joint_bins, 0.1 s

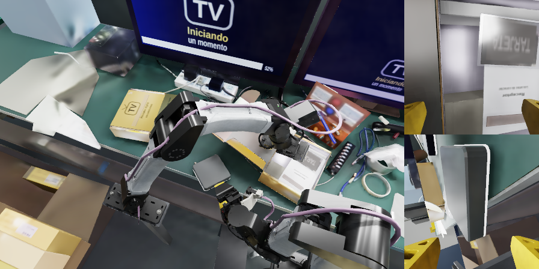R joints 82 101 11 61 29 106, 123 27 38, 59 69 -43, -28 -33 -90, 60. L joints -53 123 104 -45 0 -40, 311 -133 113, 26 -34 -90, -26 -93 28, 84. Camera -123 -3 750, 52 20 -83, 35 -94 0

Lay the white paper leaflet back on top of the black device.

128 128 128 128 128 128 162 127 130 129 129 127 126 228
